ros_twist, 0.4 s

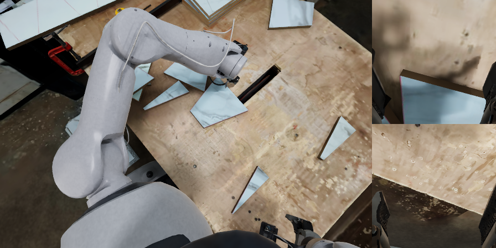R 317 -237 151, 6 -8 -100, 79 61 -1, 95. L 554 340 31, 35 13 -93, 34 -94 -1, 96. Camera 167 119 755, 14 19 -97, 82 -58 0

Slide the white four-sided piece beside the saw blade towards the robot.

right_twist: {linear: {x: 0.000, y: 0.000, z: 0.000}, angular: {x: 0.00, y: 0.00, z: 0.00}}
right_gripper: {position: 0.095}
left_twist: {linear: {x: -0.011, y: -0.005, z: -0.040}, angular: {x: 0.00, y: 0.00, z: 0.00}}
left_gripper: {position: 0.098}
